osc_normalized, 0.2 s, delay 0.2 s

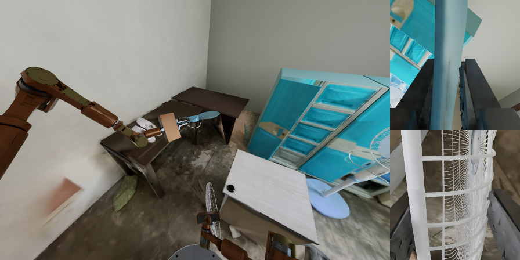R 434 -116 419, 39 -20 -90, -6 97 -24, 30. L 772 62 1043, 61 -78 -13, 54 29 79, 7. Base. Camera 207 -1 1459, 76 0 -65, 0 -100 0

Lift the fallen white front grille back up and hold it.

[-0.033, 0.009, -0.001, -0.022, 0.036, 0.080, 1.00, 0.000, 0.000, 0.000, 0.000, 0.000, 0.000, 1.00, 0.000, 0.000, 0.000]
